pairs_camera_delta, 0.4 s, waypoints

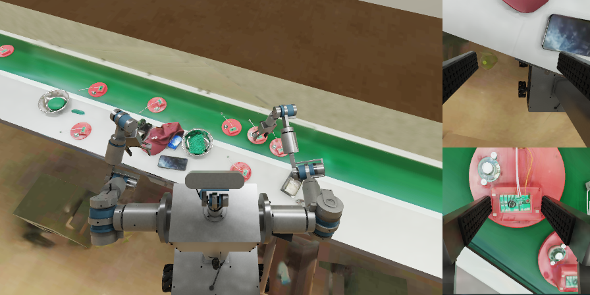R 238 -62 1558, -9 31 95, 94 -29 18, 63. L -433 40 1354, 0 49 87, 100 -1 1, 93. Camera 1364, 2 -47 -88

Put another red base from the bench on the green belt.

R: position x=+0 y=+4 z=+5 rotation rx=-0.1 ry=-0.1 rz=-0.3 grip=+19 | L: position x=+0 y=+0 z=+0 rotation rx=-0.1 ry=+0.0 rz=-0.1
